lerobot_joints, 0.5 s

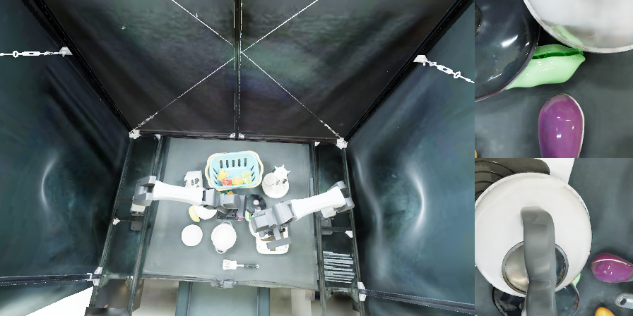R joints 15 96 97 -84 4 -88, -45 -139 204, 3 14 -99, -27 96 12, 56. L joints 0 114 92 -43 2 3, -15 23 80, -4 -41 -91, -100 9 1, 47. Camera -268 -30 1331, 39 1 -92, 2 -100 0
{"right_j1.pos": 15.2, "right_j2.pos": 95.9, "right_j3.pos": 97.4, "right_j4.pos": -84.3, "right_j5.pos": 4.2, "right_j6.pos": -87.7, "right_grip.pos": 76, "left_j1.pos": 0.4, "left_j2.pos": 113.5, "left_j3.pos": 91.6, "left_j4.pos": -43.5, "left_j5.pos": 2.1, "left_j6.pos": 3.2, "left_grip.pos": 63}

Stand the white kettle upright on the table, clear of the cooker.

{"right_j1.pos": 16.4, "right_j2.pos": 99.7, "right_j3.pos": 98.9, "right_j4.pos": -86.9, "right_j5.pos": 2.0, "right_j6.pos": -84.7, "right_grip.pos": 75, "left_j1.pos": 0.2, "left_j2.pos": 113.5, "left_j3.pos": 91.6, "left_j4.pos": -43.5, "left_j5.pos": 2.2, "left_j6.pos": 3.2, "left_grip.pos": 64}
